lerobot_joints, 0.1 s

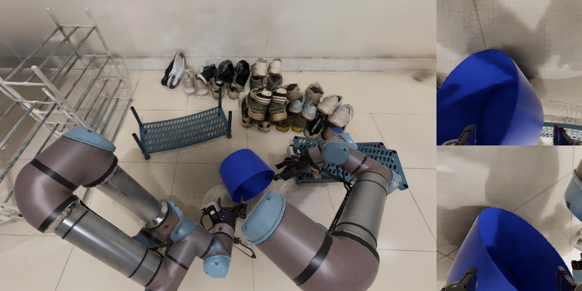R joints 43 -114 132 -70 -61 -108, 284 -237 183, -1 73 -68, -78 42 46, 88. L joints -33 -113 145 -97 -36 -136, 189 -31 162, 82 -24 -52, 13 96 -23, 88. Camera -96 24 1000, 56 -2 -83, -7 -100 -2
{"right_j1.pos": 43.1, "right_j2.pos": -113.6, "right_j3.pos": 132.5, "right_j4.pos": -70.3, "right_j5.pos": -60.9, "right_j6.pos": -108.4, "right_grip.pos": 100, "left_j1.pos": -33.5, "left_j2.pos": -112.5, "left_j3.pos": 145.3, "left_j4.pos": -97.2, "left_j5.pos": -35.5, "left_j6.pos": -135.8, "left_grip.pos": 100}

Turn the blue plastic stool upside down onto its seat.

{"right_j1.pos": 35.2, "right_j2.pos": -112.7, "right_j3.pos": 134.2, "right_j4.pos": -67.6, "right_j5.pos": -58.8, "right_j6.pos": -119.0, "right_grip.pos": 100, "left_j1.pos": -30.6, "left_j2.pos": -108.0, "left_j3.pos": 143.2, "left_j4.pos": -102.2, "left_j5.pos": -33.2, "left_j6.pos": -132.1, "left_grip.pos": 100}
